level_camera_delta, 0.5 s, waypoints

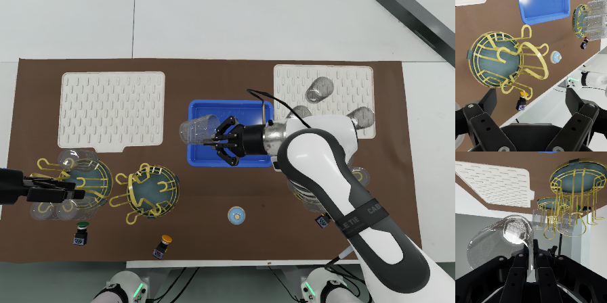R -42 591 94, -88 47 3, 3 11 -99, 8. L -368 571 -36, 67 74 -11, 71 -67 -19, 88. Camera 856, 2 99 12, 100 -2 0

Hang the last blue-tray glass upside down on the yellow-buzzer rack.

R459472492500502531492 L582478542489489465500
